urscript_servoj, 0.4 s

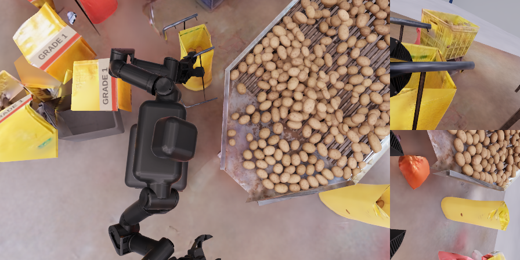R joints 35 -26 -77 -152 -27 69 71, 269 -431 220, 76 33 -57, 41 -91 2, 94. L joints 74 22 33 -147 32 52 54, 87 572 8, 30 83 -47, 27 -54 -80, 14. Camera 145 -132 1537, -1 17 -99, 100 7 0
servoj([0.6069, -0.4512, -1.3524, -2.6593, -0.4791, 1.2109, 1.2316]) # right
rq_move(0) # right
servoj([1.2942, 0.3913, 0.5710, -2.5740, 0.5571, 0.9003, 0.9469]) # left
rq_move(216) # left

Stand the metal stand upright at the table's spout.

rq_move(2) # right
servoj([1.4947, 0.2622, 0.8672, -2.6765, 0.6688, 0.8190, 0.7212]) # left
rq_move(255) # left
